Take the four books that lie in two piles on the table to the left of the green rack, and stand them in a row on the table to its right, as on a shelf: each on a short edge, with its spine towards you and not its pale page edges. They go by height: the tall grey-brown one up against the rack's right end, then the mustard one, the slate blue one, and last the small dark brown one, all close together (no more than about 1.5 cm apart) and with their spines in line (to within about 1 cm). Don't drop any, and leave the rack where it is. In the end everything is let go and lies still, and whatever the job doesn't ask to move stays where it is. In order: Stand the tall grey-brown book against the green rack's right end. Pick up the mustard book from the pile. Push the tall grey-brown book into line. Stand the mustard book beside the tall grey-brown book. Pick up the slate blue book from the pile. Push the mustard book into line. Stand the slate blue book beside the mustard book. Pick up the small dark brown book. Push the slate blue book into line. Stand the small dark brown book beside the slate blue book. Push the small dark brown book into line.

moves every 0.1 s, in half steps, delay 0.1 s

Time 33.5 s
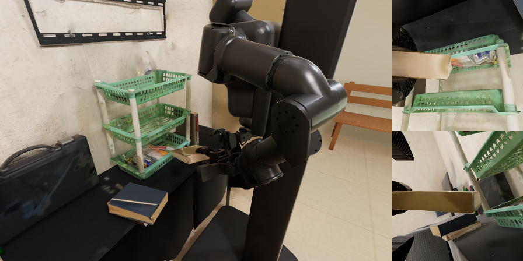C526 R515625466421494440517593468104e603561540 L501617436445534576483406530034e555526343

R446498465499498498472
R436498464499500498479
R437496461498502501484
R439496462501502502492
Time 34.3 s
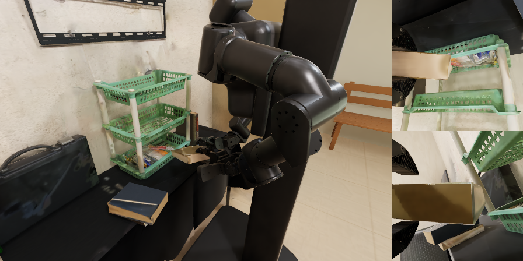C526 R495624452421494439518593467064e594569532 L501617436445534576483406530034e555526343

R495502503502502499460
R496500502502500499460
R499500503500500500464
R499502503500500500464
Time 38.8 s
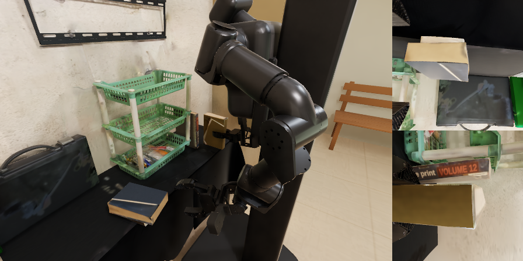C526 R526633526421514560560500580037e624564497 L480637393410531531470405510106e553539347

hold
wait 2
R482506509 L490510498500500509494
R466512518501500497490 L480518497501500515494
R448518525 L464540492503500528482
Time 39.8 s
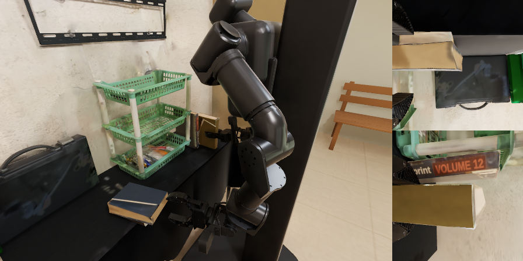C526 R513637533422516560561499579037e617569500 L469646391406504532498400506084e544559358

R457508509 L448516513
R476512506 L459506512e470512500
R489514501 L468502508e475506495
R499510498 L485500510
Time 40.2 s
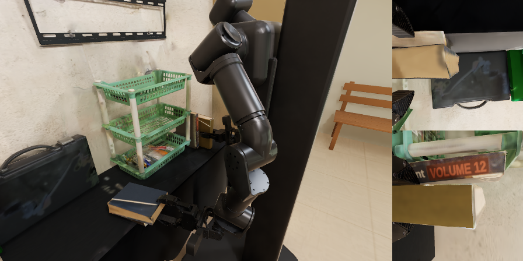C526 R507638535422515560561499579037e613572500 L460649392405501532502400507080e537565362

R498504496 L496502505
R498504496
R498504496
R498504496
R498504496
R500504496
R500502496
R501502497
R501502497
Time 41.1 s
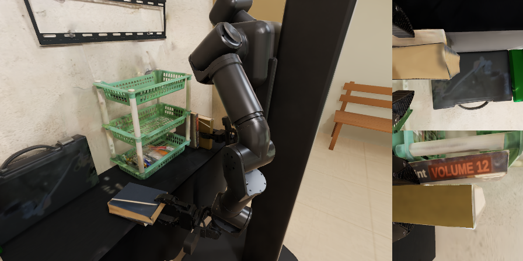C526 R507639535422515560561500579037e612572500 L459649393405501532502400507080e536565362

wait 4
R501502497500498500518 L500500500500500500460
R501502497500498500518 L498500501500500500460
R501502502502500499515 L498500501500500500460
R504502507502502499506 L498498501501500502460
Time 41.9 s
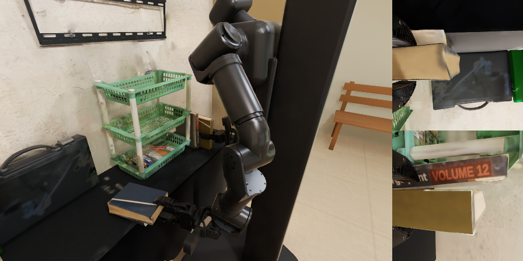C526 R506639534421515559560500580049e612572500 L459649393405501532501400507050e536565362

R515506499 L498498501501500502460
R526508489 L498498501500500500460
R546518471 L500488500501500502460
R563526460 L502478499
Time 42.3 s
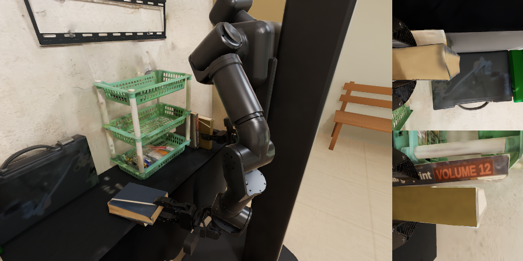C526 R510640532421514560560500580053e612572498 L459649393405501532501400507048e536565361

R573534453 L505464497
R574534452 L505452497501500506490
R549546468495494496466 L504456498502500508490e503480476
R525558483492490493466e471514513 L502466499501500506490e499484480
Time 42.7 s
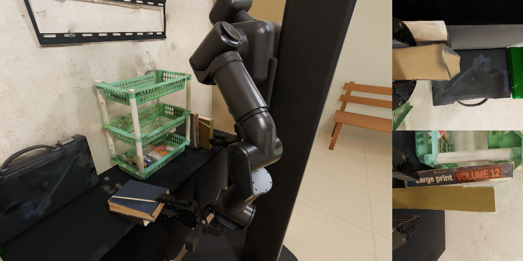C526 R523646524421515559560500580049e612572494 L460644392405501532501400507048e539561358

R504546498495490494460e470514520 L500476504
R495534498497488495471 L501486506
R496516500499494498483 L497490504
R498504501 L497490504
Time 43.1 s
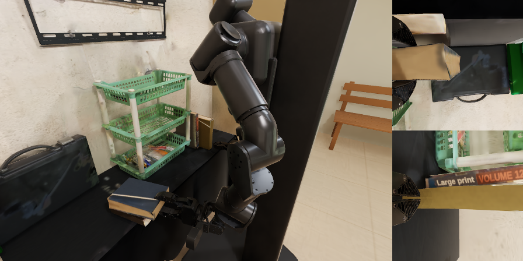C526 R525654523418521553554501584001e607574496 L461641392405500532502400506048e539560356

R496498497 L497490504
L497490504
L496492502
L498494501
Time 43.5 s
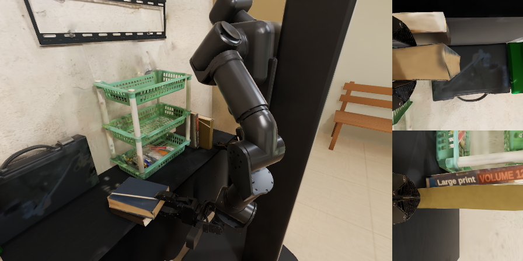C526 R525654523418521553554501584000e607575496 L461641393405499532503400506048e539560356

hold
hold
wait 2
R487500509 L512488496503506496490
R473500518 L522476495503512494490
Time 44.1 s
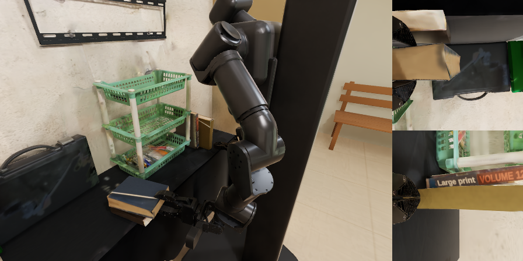C526 R524654523418521553554501584000e607575496 L461639393406498533504400506048e539558354

R462498527 L546458494502522486490
R459498530 L563442496503530480490
R456498532 L573438527497542477490
R454496533 L572444560489548474490
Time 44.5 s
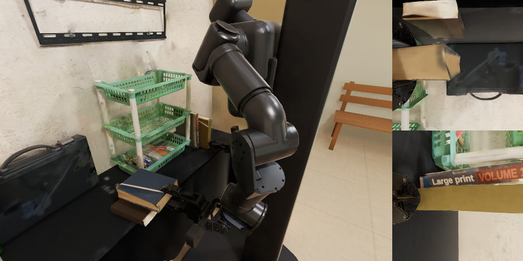C526 R518655527418521553554501584000e605575499 L470630393413507549495400505048e537544342

R454496533 L576448594488548477490e470412450
R455496535 L582456610485546481490e476432467
R462496531 L582466618487540484490
R468496526 L579474621489536488490
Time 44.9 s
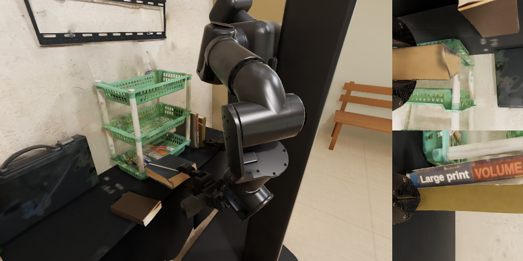C526 R509655533418521553554501584000e602576501 L485621413437525574484403519048e531528332

R477498521e488502520 L574484612493528490490
R482498518e490502519 L563488600494522492490e521514509
R489498510 L541494571495514496490e525514509
R498500505 L526494550498508496490
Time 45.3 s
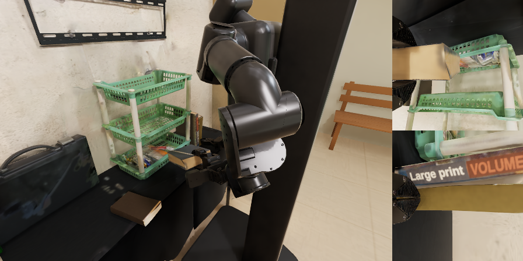C526 R505654536418521553554501584000e599577504 L499618434455534583484406530048e530528332

R517496493500500500514 L510500524
R532492483500500500507 L506498511
R556480460503496496540 L504500503
R570470443506492495540 L504500503
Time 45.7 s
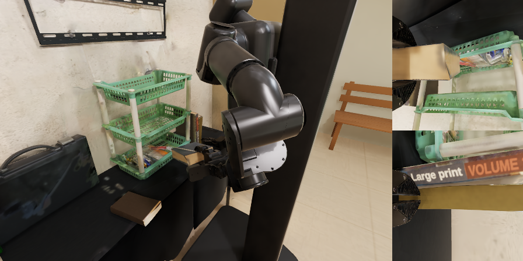C526 R508652533417520553554501584010e603575505 L500618438457535583484406531048e531529333

R558448420520474492540 L504500503
R539430405534460487540 L504500503
R528420398544452489540
R524420386549448490540
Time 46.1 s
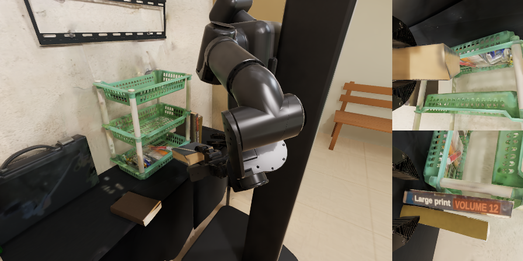C526 R517641516409517537533480592062e619566511 L501618438457535583483406531048e532530333

R519436386553450493535
R514448389553450497522
R507462393555452501511
R503468393556452504500
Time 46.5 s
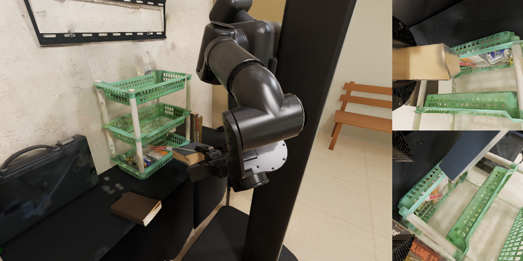C526 R520628492401512506498443582103e627557519 L501618438457535583483406531048e532530333

R497474395555456510500
R496478401552458513500
R491488419543466514500
R489490436537474515500
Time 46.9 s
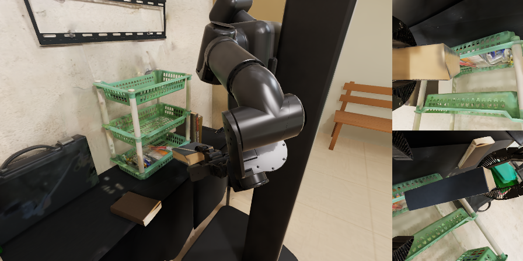C526 R520623470403507477482415549105e628556520 L501618438458535583483406531048e532530333

R490496455525482509500
R494498471514490506500
R496500488508496503500
R498502496
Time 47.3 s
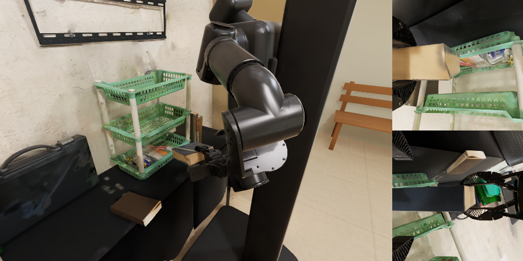C526 R518622461406506467483407532105e626557520 L501618438458535583483406531048e532530333

hold
hold
hold
R482504496500500500488
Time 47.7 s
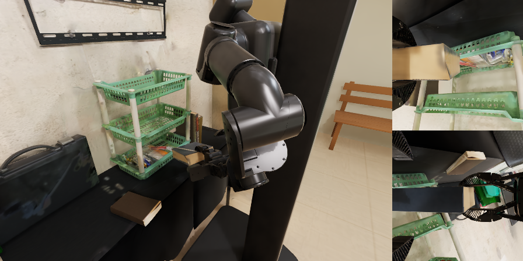C526 R518622461406506467483406531105e626558519 L501618438458535583483406531048e532530333

R461506491498500501488
R440506484498500501479
R430508482498500501484
R428502479498500501487
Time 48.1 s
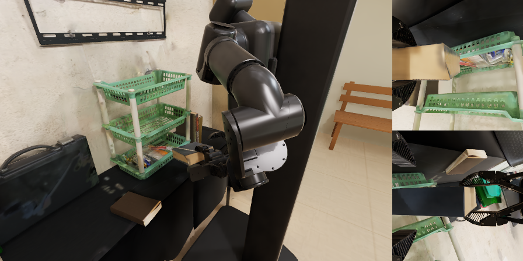C526 R509624459406506467483407532088e622562516 L501618438458535583483406531048e532530333

R433504479500500500493
R443502482499500503494
R453502484
R472504490500500500460
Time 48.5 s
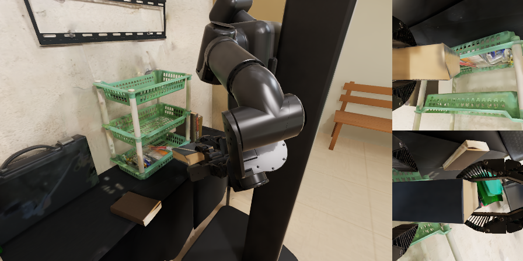C526 R497624455406505467484407532077e616568512 L501618438458535583483406531048e532530333

R487502493500500500460
R497504499501500497460
R500502500501500497460
R500500500500500500460
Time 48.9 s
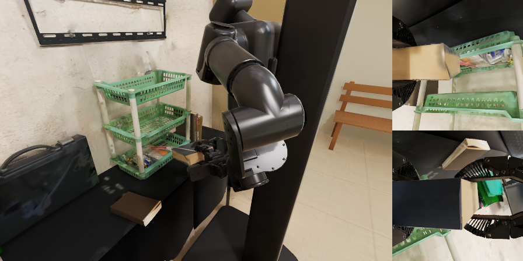C526 R494624454406505467484407532045e614570510 L501618438457535583483406531048e532530333

R500502500500500500460
R500502500500500500460
hold
hold
L502500499500500500526
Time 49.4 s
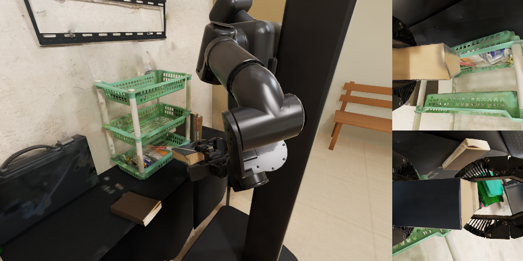C526 R494624454406505467484407532045e614570510 L501618438457535583483406531048e532530333

L502500499500500500526
L501500497500500500522
R496494502 L501504493497500499509
R496490502 L509500477
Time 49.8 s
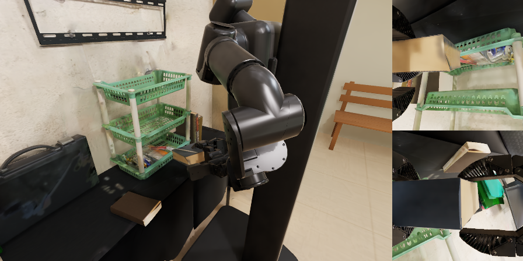C526 R495626454406507467482407531045e614570510 L501617439458534584484406530071e532529333

R496490502 L515494463
R506492511494502501490 L518492434494496505513
R515494519490506498490 L514490414489494513513
R533500537483510493490 L493506391475490529531
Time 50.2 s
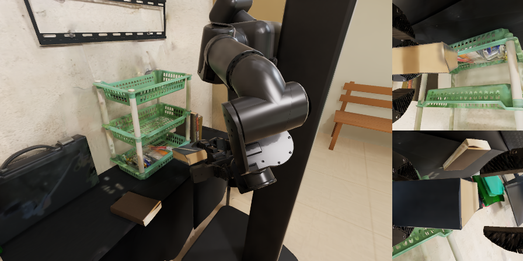C526 R495625455405505468483408534045e615569511 L503613430455533583487406531078e533524332

R545500547475512491490 L469516381465486545525
R558506567469518489490 L459524375452488555517e588486531
R567506580463522490490 L457528374443488559507e594502541
R577510591458528488490 L454528382436490558500
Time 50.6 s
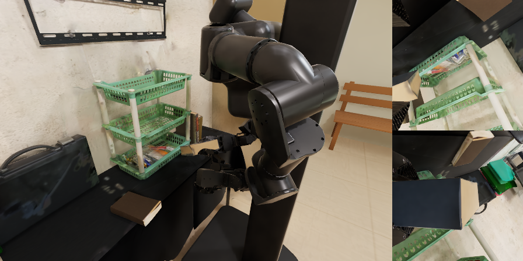C526 R504625468403506478483418554045e621564515 L497614408437534570516418554105e544519335

R581514600453532488490 L460528401433496553500
R582518601452534491490 L462526423432502551500
R578518602453536493490 L467526436428506549500e548540549
R569520602455538496490 L468524447427508545500
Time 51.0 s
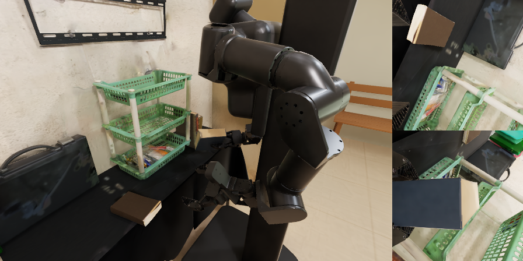C526 R519626489400508501497443582045e627558518 L490619392423535554542464583106e557525344

R562520601457538500490 L469522449426508543500
R547522607459540503490 L471522454426510541500
R534522609461542507490 L472524456426510539500e521526536
R520520603464540510490 L472526458426514539500e510522524
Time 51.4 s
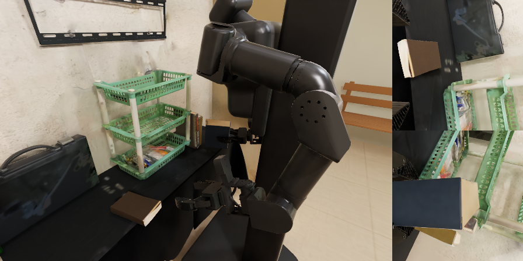C526 R530630512405512529525472593045e627557518 L486623386417536543552525581106e566531354

R512518597470538511490 L471526466425518537500
R506516576476532510490 L464536469426518536500
R501514558480526510490 L456540476428520535500e486528503
R499508537486516507490 L446552488432522533500e469538492
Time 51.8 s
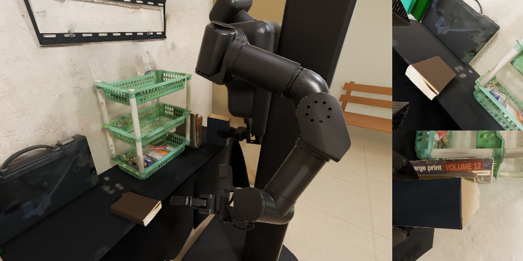C526 R533634532416514552552494585045e624561515 L481631381413535536549575545106e567537360

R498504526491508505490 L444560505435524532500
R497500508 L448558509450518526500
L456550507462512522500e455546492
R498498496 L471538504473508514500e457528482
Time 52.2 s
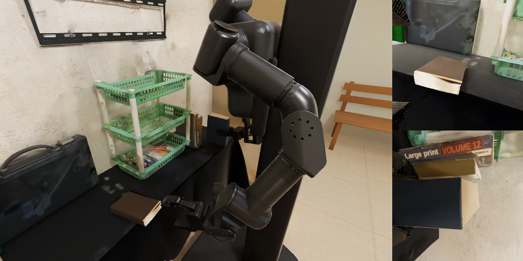C526 R533635537419515557558500582045e622563514 L470643381412532534534594500106e562546360

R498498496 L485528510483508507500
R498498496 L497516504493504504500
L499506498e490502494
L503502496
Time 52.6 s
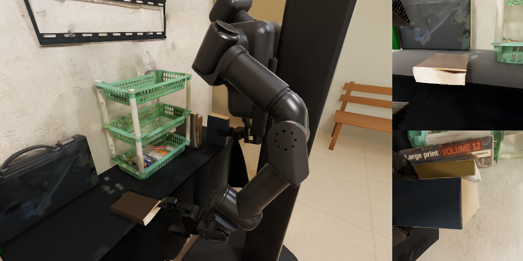C526 R533635536419515556557501582045e622563514 L467648382411530534528595489106e556550358

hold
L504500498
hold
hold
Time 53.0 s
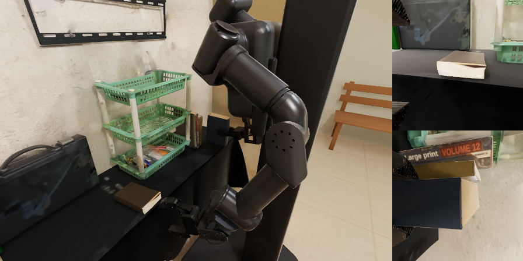C526 R532635536418514556557501582045e622563514 L467648382411531535528595489106e556550358

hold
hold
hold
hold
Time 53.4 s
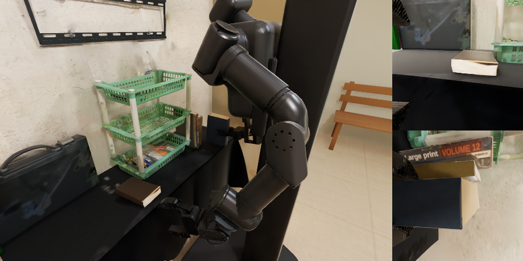C526 R532635536418514556557501582045e622563514 L467648382411530535528595489106e556549357

R482504509 L491494505505500493477
R465508519 L483488511513498486477
R449512527 L465470523525498478460
R441514529 L453462531533496467460e466458439
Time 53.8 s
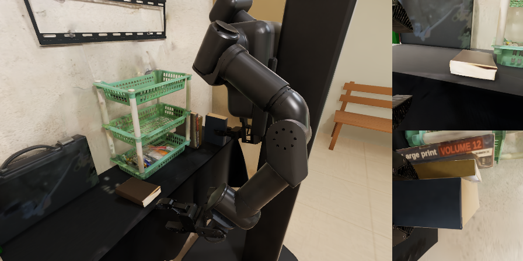C526 R528636538418514556556501583045e620564515 L465647384414535536537593497086e555547355

R440512524 L433452544540494456460e456456433
R445508520 L431456563546494446467
R456506514 L416458569546486445480
R462506513 L406466567542480442490
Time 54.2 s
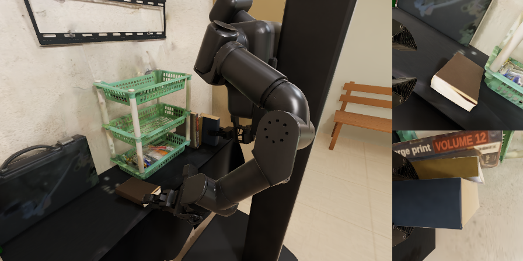C526 R517638543418514556556501583045e614568516 L452640393427553543567570526039e548542346

R477510508 L399476580537474442500
R490514503 L396484586533472442500e426574518
R500512500 L396492595528468445500e400594538
L428490565516480469500
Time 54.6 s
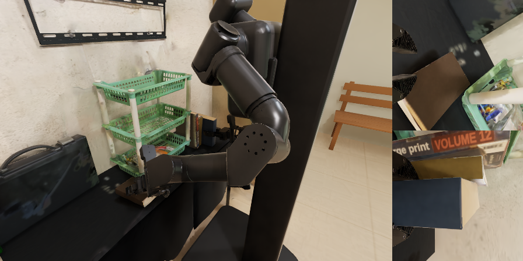C526 R513640544418514556556500583045e611570515 L434640406448573545580524555033e537552348

L429492575515478468500
L456506550510482472500
L430500577511478474500
L428530587508466455500
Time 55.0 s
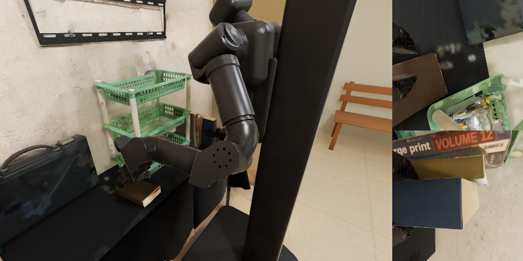C526 R513640544418514556557501582045e611570515 L423641418459580543573500569033e520566358

L411520601508470464500
L412516591507478478500
L438530566503488489500
L455536553
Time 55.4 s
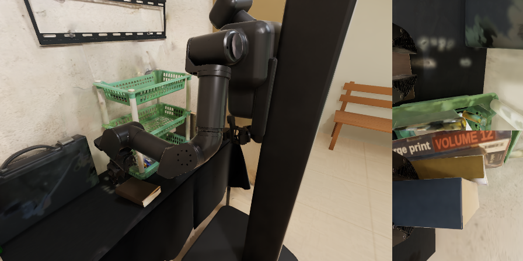C526 R513640544418514556557501582045e611570515 L408648434470587539556483581033e498576379

L481548528
L498554517
L518540495
L528522481
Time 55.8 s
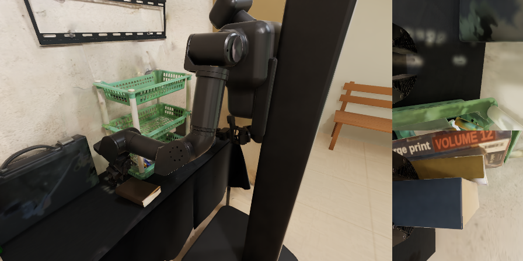C526 R513640544418514556557501582045e611570515 L405657439470587540556482581033e494576384

L533508469
L540506464e532494458
L540504461e531492457
L538504456
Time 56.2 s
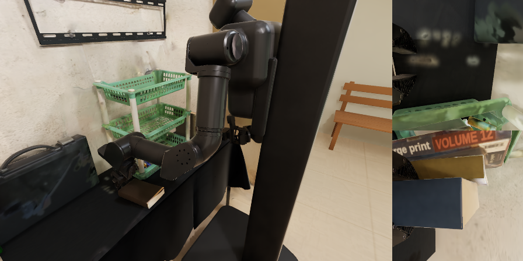C526 R513640544418514556557501582045e611570515 L411658434470586540556481581032e500576379

L537504458
L537504458
L534502462
L530500466
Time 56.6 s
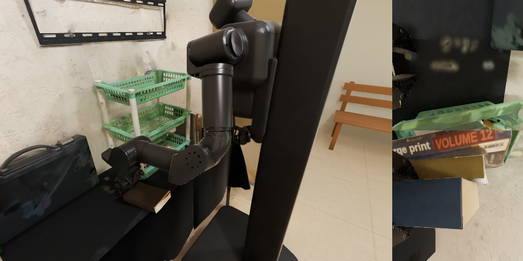C526 R513640544418514556557501582045e611570515 L418659426470587540556482581032e507575373

L513484482
L500468496
L499442494
L510428484
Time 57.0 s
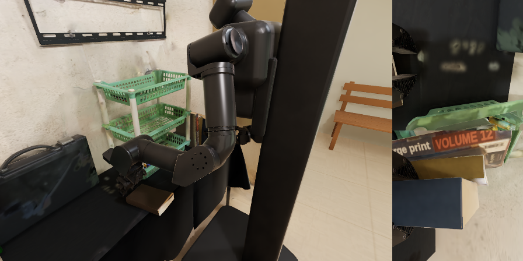C526 R513640544418514556557501582045e611570515 L422655423471587540555481581032e511573369

L532434463499516519500
L550444449498532535500
L580462433490542546500
L589468429488546554500
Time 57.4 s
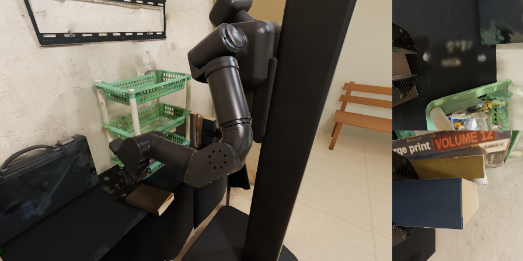C526 R513640544418514556557501582045e611570515 L427641416461581544569494572032e523564357

L600482432483544554500
L597490431478542557500
L597502440475538556500
L592510443473532557500
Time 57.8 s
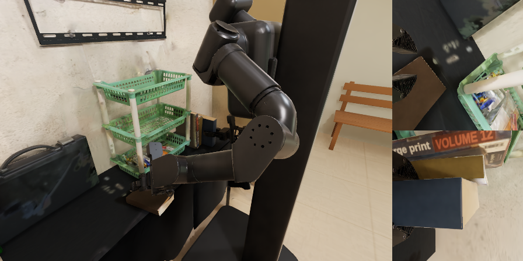C526 R513640544418514556557501582045e611570515 L443635404443565550581538545032e542544344

L587520450469528557500
L585528456464524557500
L580536467463520555540
L576546472462516553540e515522524
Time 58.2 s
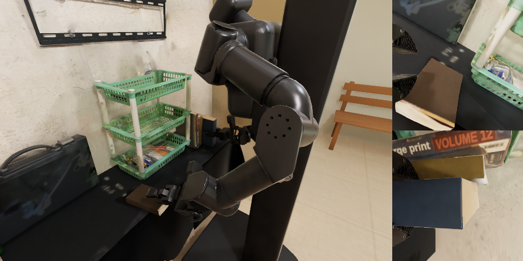C526 R513640544418514556557501582045e611570515 L460638395427547549560579514037e550539345

L561544482467512544540e506530524
L552542491471508535540
L533530494480504526534
L521522498486502516523
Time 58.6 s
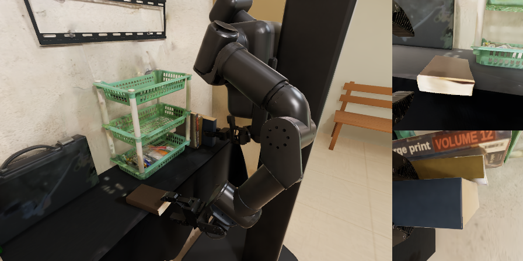C526 R513640544418514556557501582045e611570515 L472645391418533546532594490089e552544350

L506510499493502508511e487510498
L504506503e486502490
L500502504
hold
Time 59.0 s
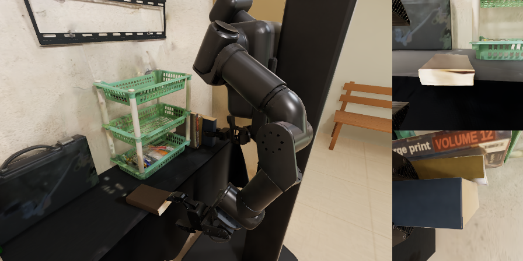C526 R513640544418514556557501582045e611570515 L474648390416531545527595485106e551547351

hold
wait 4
L498508513504498507493
L497518524505496513493
L496536549510494524477
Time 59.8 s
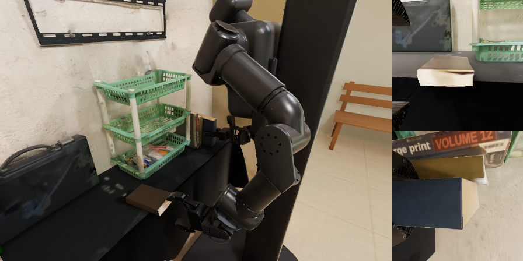C526 R513640544418514556557501582045e611570515 L473648392415527545524596486104e550550354

L494546566515492533479e446606587
L484550569512492528476e432602590
L478544566509496522485
L466526547505498513490
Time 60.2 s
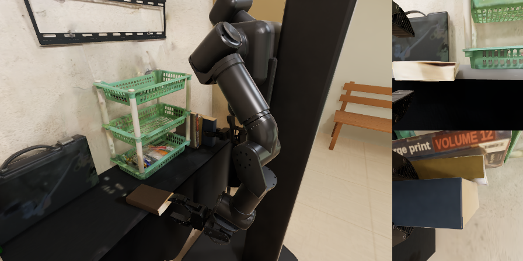C526 R513640544418514556557501582045e611570515 L471656402409505542503600495078e542567368

L455516535502498504495
L461504520
L470502516
L484500508e486500491
